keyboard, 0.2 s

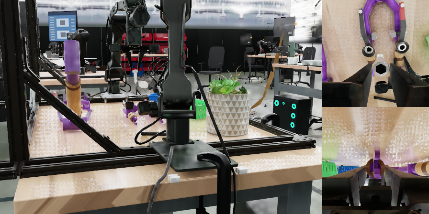R -11 247 1234, -31 52 80, -93 0 -36, 26. L -99 77 1305, 1 100 -9, 99 0 15, 20. Camera 269, 0 17 98, 100 0 0

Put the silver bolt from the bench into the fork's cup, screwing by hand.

R> x26 L> a14 f41 s27 i4 e1 x20
